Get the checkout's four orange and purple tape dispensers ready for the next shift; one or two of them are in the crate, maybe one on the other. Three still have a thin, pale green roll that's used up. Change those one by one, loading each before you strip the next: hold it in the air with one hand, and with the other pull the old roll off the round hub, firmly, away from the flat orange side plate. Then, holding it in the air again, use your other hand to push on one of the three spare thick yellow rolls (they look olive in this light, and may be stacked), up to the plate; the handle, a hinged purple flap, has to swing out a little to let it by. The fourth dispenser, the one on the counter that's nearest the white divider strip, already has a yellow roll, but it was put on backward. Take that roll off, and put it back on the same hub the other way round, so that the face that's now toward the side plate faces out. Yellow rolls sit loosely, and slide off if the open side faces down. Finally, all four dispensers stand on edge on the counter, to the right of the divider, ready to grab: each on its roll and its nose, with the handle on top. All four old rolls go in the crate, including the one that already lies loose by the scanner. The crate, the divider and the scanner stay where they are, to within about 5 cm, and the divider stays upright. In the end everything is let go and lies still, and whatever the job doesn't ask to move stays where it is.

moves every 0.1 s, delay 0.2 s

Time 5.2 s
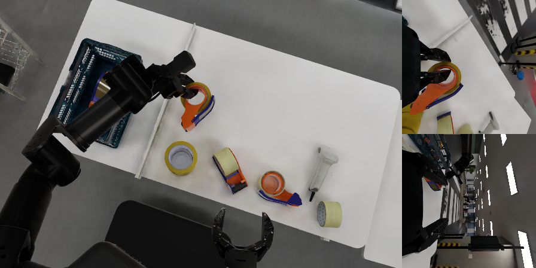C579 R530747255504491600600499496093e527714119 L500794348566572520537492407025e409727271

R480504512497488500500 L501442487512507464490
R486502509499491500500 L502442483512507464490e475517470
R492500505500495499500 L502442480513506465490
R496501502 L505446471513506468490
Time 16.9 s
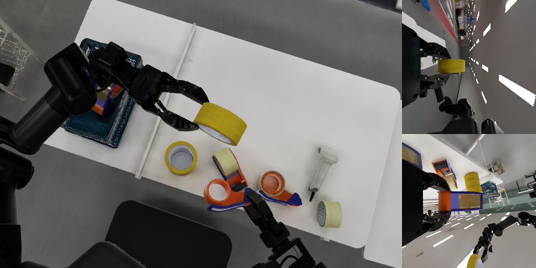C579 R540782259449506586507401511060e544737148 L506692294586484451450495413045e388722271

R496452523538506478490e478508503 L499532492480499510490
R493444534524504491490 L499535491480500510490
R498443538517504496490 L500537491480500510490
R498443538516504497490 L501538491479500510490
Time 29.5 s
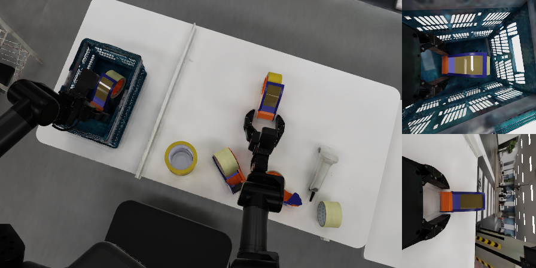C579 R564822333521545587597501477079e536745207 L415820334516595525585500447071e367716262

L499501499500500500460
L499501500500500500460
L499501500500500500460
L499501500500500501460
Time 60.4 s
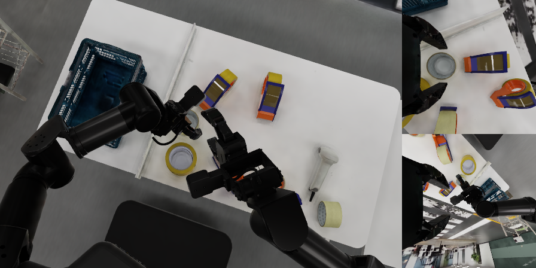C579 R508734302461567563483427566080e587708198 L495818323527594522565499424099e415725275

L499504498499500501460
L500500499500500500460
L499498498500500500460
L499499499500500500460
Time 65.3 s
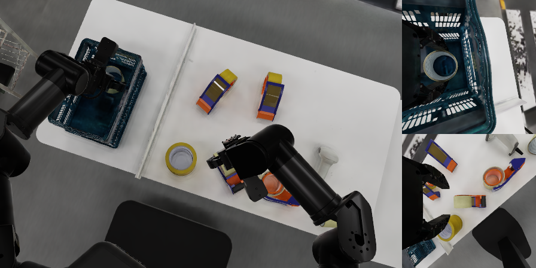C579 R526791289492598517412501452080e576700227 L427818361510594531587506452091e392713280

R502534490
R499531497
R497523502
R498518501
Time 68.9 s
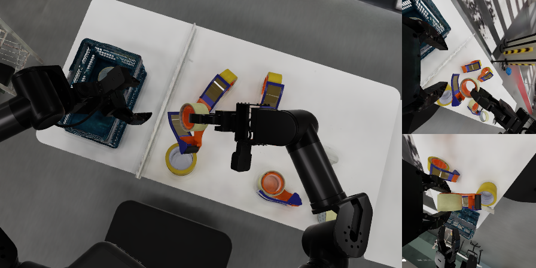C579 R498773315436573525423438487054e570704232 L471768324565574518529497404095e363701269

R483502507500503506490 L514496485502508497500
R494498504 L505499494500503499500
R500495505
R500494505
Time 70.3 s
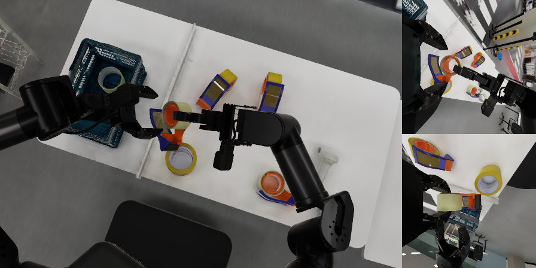C579 R489774317431567527429431490054e566709233 L480768317572569510517497401095e365705269

L523528504
L519522503
L513517502
L505509502500499501460
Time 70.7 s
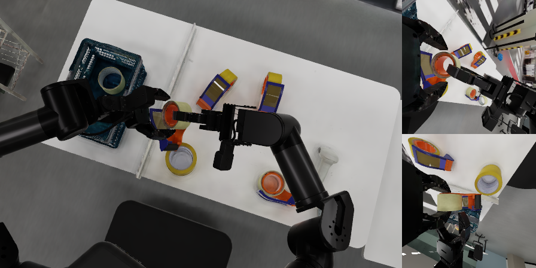C579 R489774317431567527429431490054e566709233 L488776317572569510517496402095e371709271

L501504500499500501460
L499501501500500500460
L500501499500500500460
L500501498499500500460
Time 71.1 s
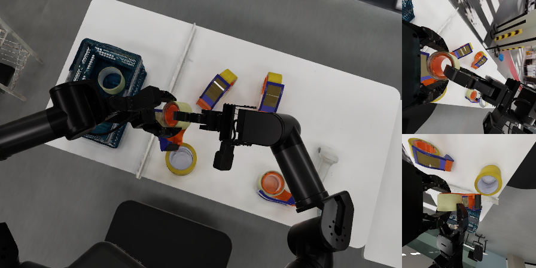C579 R489775317431567527428431490054e566709233 L489778318571570511518497402085e373711272

L500501498499500500460
hold
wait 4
R500500500500500500530
R500500500500500500530
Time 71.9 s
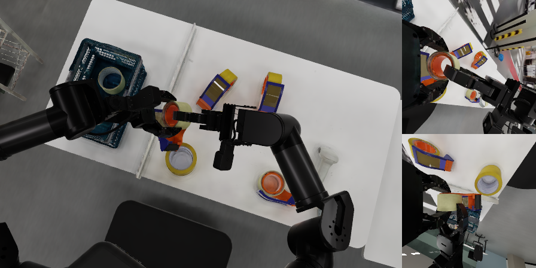C579 R489775317431567527428431490054e566709233 L489778318571569510518496402085e373711272

R500500500500500500527
R501502499499500499513 L500497504
R501502498 L500496504
R502502499 L500497504
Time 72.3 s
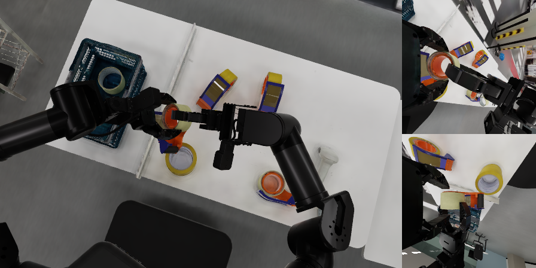C579 R489774317431567527429430490083e566709233 L489779317571570509518495402085e373711272

R502502499 L500498503
R501502499 L500499502
R512491496
R522481493
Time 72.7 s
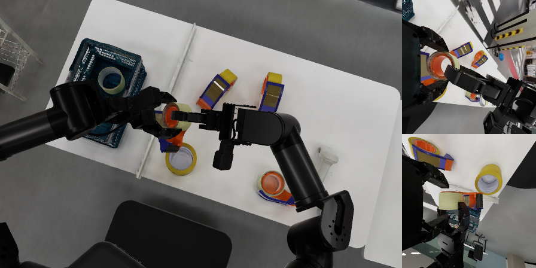C579 R489774317431567527429431490084e567708233 L489778317571570510518495402085e373711272

R531471493
R531467492
R529473496504501500500
R525479501507501500500
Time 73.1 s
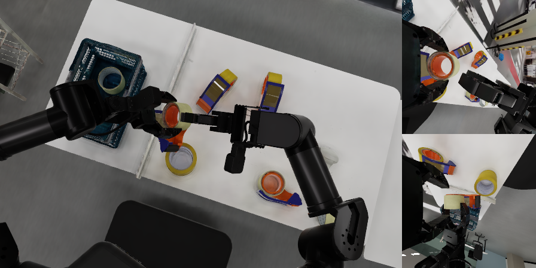C579 R501764313431567527428431490084e573705228 L489778317571570510518496402085e374711272

R521485501507501501500 L498497512494492497490
R519487502507502501500 L497494523488483494490
R519488502507502501500 L495492536483475491490
R519487502507501501500 L496491541480471489490
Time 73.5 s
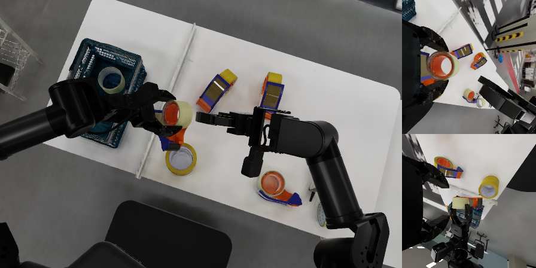C579 R509758314431564534429432485084e579702222 L489777322573568513529487405085e374713271

R520487503507502501500 L494492545479469488490
R520487503507502501500 L494491544478470488490
R519487502508502501500 L494493540477470488490
R519487502510502501500 L495492537477470488490e518520494
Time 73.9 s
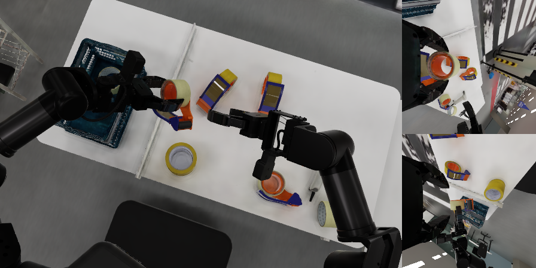C579 R517753315431560542429432480084e583701215 L487773339575561525559454434085e378717270

R507493500511501501500 L496496526477470488490e516524489
R496499499511501502500 L498497518476470487490
R483505496508500502500 L499503503475472487490
R480510496505499501500 L502505491474474487490
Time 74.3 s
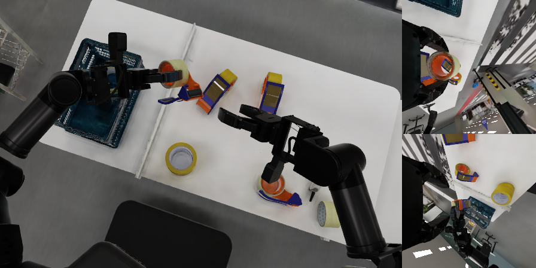C579 R520749316432550553430435471084e586702208 L485770352570560538567427491085e384727265

R477510497504499501500e494517496 L505510468473476487490
R476510497504499501500e493518497 L509512451473477486490
R482507497503499501500 L510516438474481486490
R488504498 L511516435475483486490
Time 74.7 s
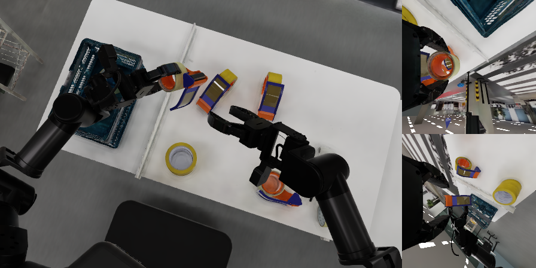C579 R512753315431547555430437466084e585706205 L486774342567563540551422537085e387737252

R494501500 L508513446480486489490e513522445
R497500500 L508509455485490491490e512515455
L503503478492494495490
L502500492498499498490
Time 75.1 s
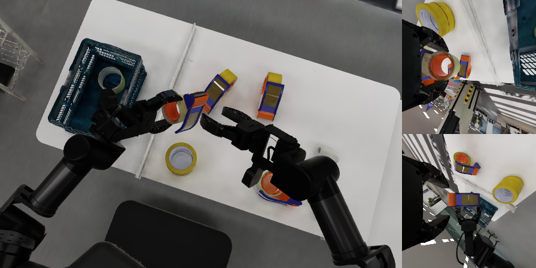C579 R510754315430546555431437465084e584708205 L489780321568564535528432568085e390746233

L502497499
L502499499
L501499499
L501499499
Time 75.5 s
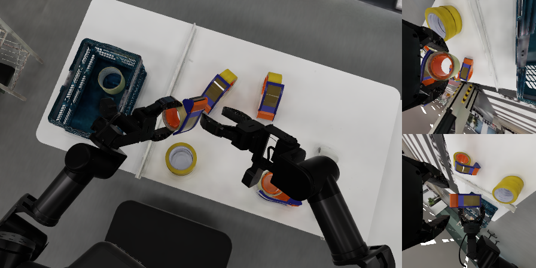C579 R510754315430546555431437465084e584709206 L489780319569563535527433569085e391747229

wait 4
R492506507501500501500
R485512514
R477517517
R475518519500499501500
R479513517
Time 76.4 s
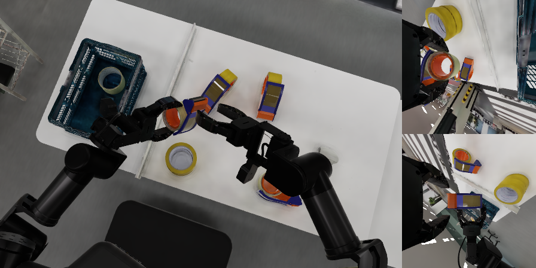C579 R503759321430545556431436464084e580713210 L489780319569563535527433569085e391747229

R485509512
R494504507500500500460
R499501503500500500460
R502500501500500500460
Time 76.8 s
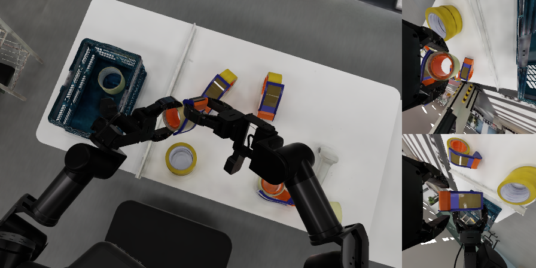C579 R497762325429544555432436464078e576715215 L489780319569563535527433569085e391747229

R501499500500500500460
R500499500500500500460
R500499500500500500460
hold
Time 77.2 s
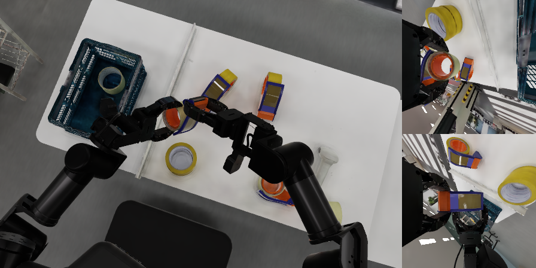C579 R498762325429544555432436464060e575716216 L489780319569563535526433569085e391747229

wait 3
L497497498
L493494496
L489490494
R504502502 L486487492
R506504504 L483482490
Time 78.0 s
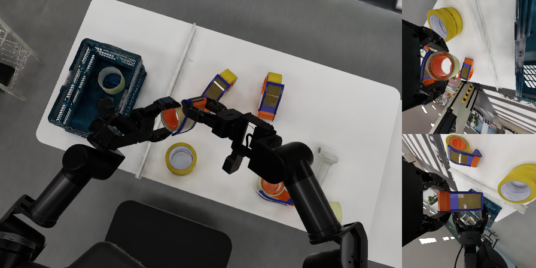C579 R497761324428544554433435464060e575715216 L486777317569563535527433569085e388747227

L480481490
L480483491
L481484492
L489492495
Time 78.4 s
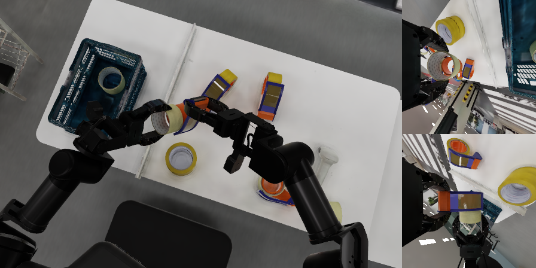C579 R498762325429544555432436464060e575715216 L479770313570563535527433569085e384745224

L495498499
hold
hold
hold
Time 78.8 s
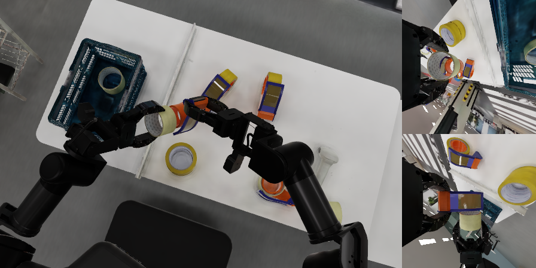C579 R498762325429544555432436464060e575715216 L477768312569563535527432569085e379743225

L485498506500506506490
L470496512501513512490
L450493525504521519490
L440495527504527524490
L434498531506528526490
L438504527505529526490
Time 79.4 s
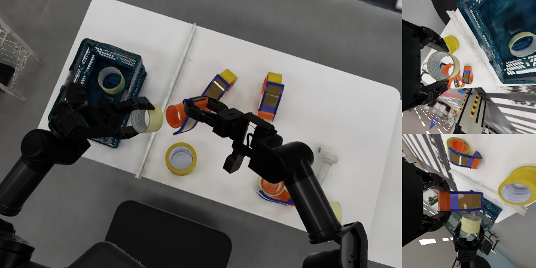C579 R498762325429544555432436464060e575715216 L460767317560579516562442553085e371733240

L440511523504529526490e492450554
L441513523504529526490e502455549
L440515521503529527490
L443515520503529526490
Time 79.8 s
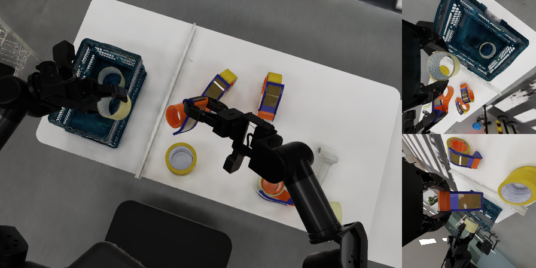C579 R498762325429544555432436464060e575715216 L435770326531595503594469514085e367717262

L463529515502519517490
L480543509501509509490e514497512
L494553500499504503490e510504505
L496551500
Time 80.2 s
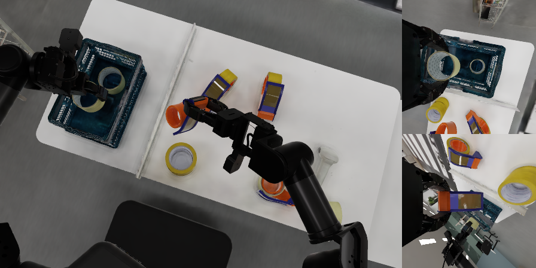C579 R498762325429544555432436464060e575715216 L419785332506600501599495485085e375711273

L500553498
L501554497
L500547498
L500541498
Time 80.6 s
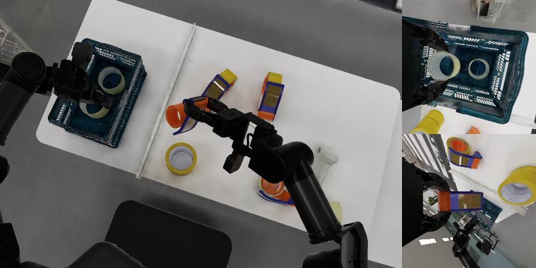C579 R498762325429544555432436464060e575715216 L418804332505600501599496483085e380714273

L500529498
L500519498
L500509501
L500503500
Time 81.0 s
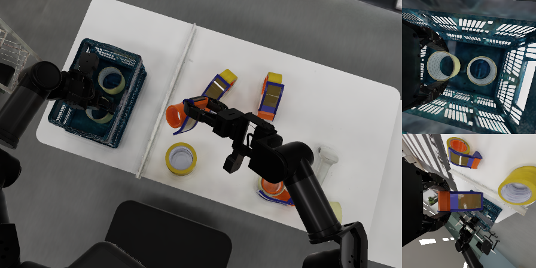C579 R498762325429544555432436464060e575715216 L418817332505600501599495484085e384717274

hold
hold
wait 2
L500500501500500501514
L500500500500500500512
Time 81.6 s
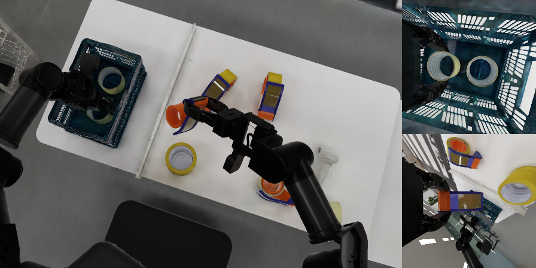C579 R498762325429544555432436464060e575715216 L418817332505600501599495484085e385717274

L500500500500500500510
L499500500500500500505
hold
hold
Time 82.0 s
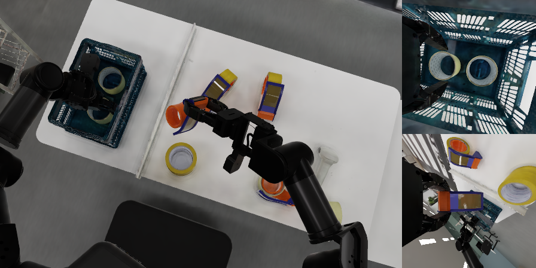C579 R498762325429544555432436464060e576715215 L418817332505600501599495484095e384717274

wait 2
R510500500502500498490 L500483500
R520499501504501497490 L500466500
R526499502505501496490 L500453503
R524500502505501496490 L501449502
R524500501505501496490 L501447502
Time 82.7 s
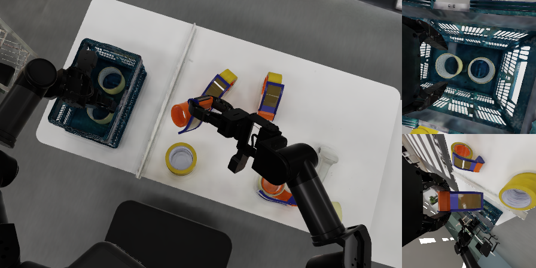C579 R504762326431544558430440461060e577714214 L418805331504600500599496484095e381715273

R525500501505501497490 L501447502
R525500501505501497490 L517458491502508501482e485481503
R525501501504502496490 L534469478502515502482e491483505
R526501501504502496490 L547480466501521503469
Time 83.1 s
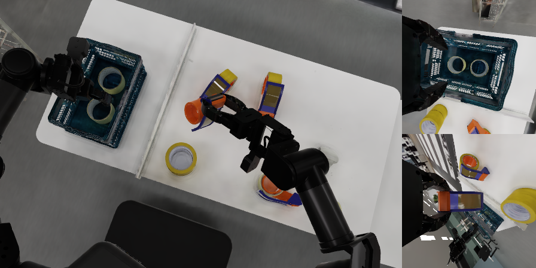C579 R513761327434543562427447458060e580712210 L420785331505600501598495482093e376711274

R524500501505501497490 L550486464501522502478
R525500501505501497490 L555493461501522501476
R526501501505501496490 L555498459501520501485e519498512
R527501502505501496490 L554506457500519501481e522497513
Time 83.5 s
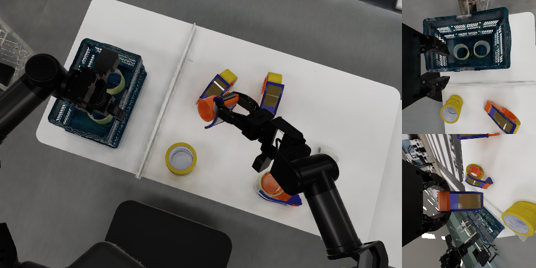C579 R522761327437541565423454455060e582711207 L440779316502600501589499454061e379709276

R526501502504502497490 L551510458500518502487
R517502500502502498490 L550514457499517501491
R507502499 L548515458500515500500
L537514466500512501500e528500508
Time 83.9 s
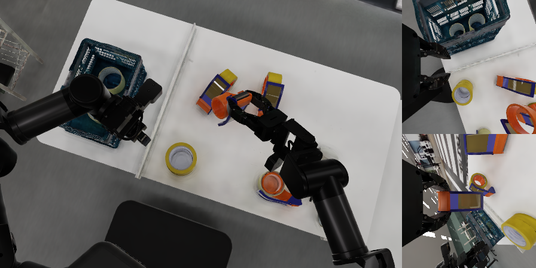C579 R531761328440540569421460454060e584710204 L461782299501600500575500434043e389710280

L530511471499510501500e524493510
L513504490501505501500
L504501496
hold
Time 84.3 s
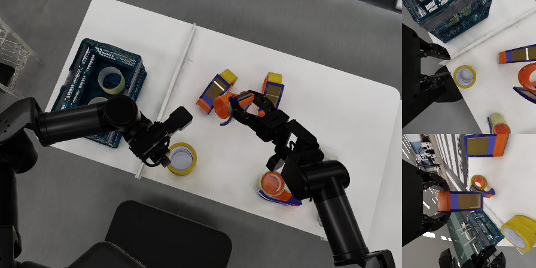C579 R531761328440540569421460454060e584710204 L473787288500600500566500424042e398712282

hold
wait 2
L508504508
L515509516
L520517520
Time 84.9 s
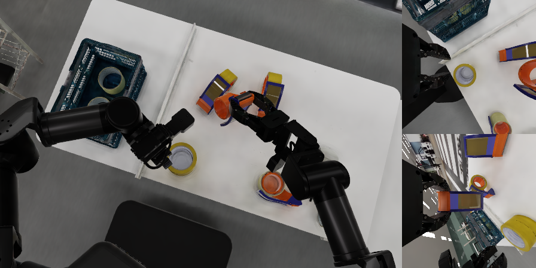C579 R531761328440540569421460454060e584710204 L474787289500600500566500425042e401711283

L520523522e532492507
L512527513e523495504
L502528508
L498526499
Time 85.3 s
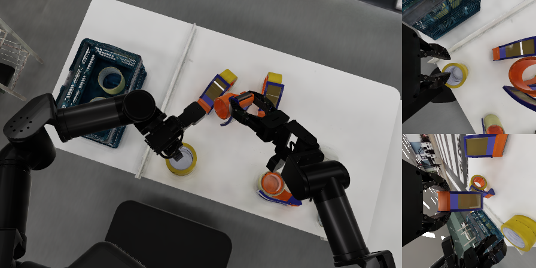C579 R531761328440540569421460454060e584710204 L482796296501600501566500424042e410711284

L499520496
L500510498499500500460
L501503498499500500460
L501500499500501500468
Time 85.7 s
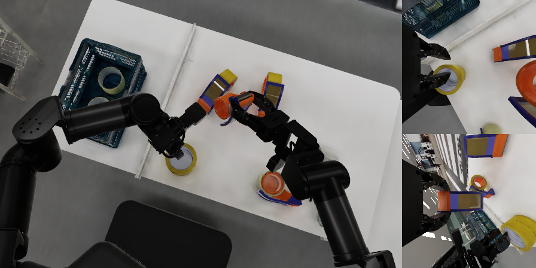C579 R531761328440540569421460454060e584710204 L481804296500600500566500425033e412713283

L501500499500501500486
L501500499500500500487
L501500499500500500487
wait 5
R508502501503503505490 L500488499
R517504501506507509490 L500476500
R521510497506509512490 L503460506502496493490
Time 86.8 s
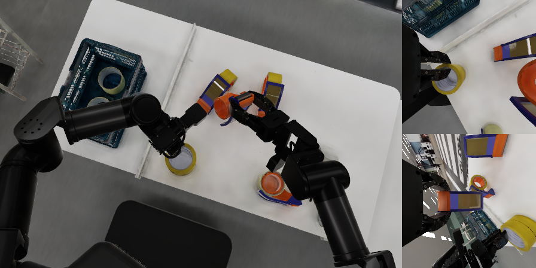C579 R532760329440537571421459454060e584711202 L481802295500600500565500424014e411712283

R517510496506508514490 L506451511503491487490
R508509496506506515490 L508451514505485479490
R500507495506505516490 L511455513507481473490
R494506493506504517490 L508459512507479470490
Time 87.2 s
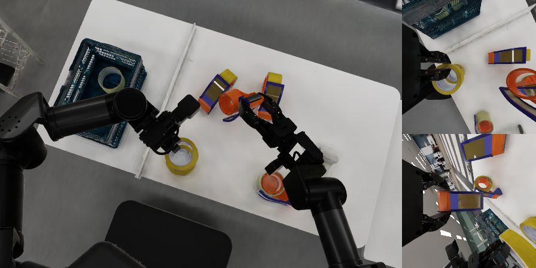C579 R539762328443518580425450458060e581717197 L484785299516599504574491433013e397710282

R491506492506503517490 L511461510506480469490
R488506492506502517490 L510472510506481471490
R487505492505502517490 L511482508506482472490
R488504493504502515490 L508498503504486478490
